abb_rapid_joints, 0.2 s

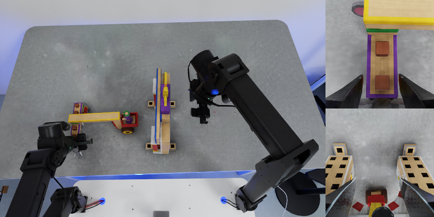R joints 28 101 104 -84 -12 120, 301 -111 197, 1 26 -97, -100 3 0, 52. L joints 9 51 30 -38 2 2, 226 326 73, 50 4 -87, 8 -100 0, 44. Camera 5 -8 847, 41 0 -91, -1 -100 0
T_ROB_R: MoveAbsJ [28.2,101.3,104.2,-83.8,-11.9,119.6], vmax, fine, tool0;
T_ROB_R: g_MoveTo 51.9;
T_ROB_L: MoveAbsJ [8.6,51.1,30.2,-37.8,1.6,1.5], vmax, fine, tool0;
T_ROB_L: g_MoveTo 44.3;

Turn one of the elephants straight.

T_ROB_R: g_MoveTo 51.5;
T_ROB_L: MoveAbsJ [9.2,46.7,37.6,-50.0,2.1,0.1], vmax, fine, tool0;
T_ROB_L: g_MoveTo 44.9;
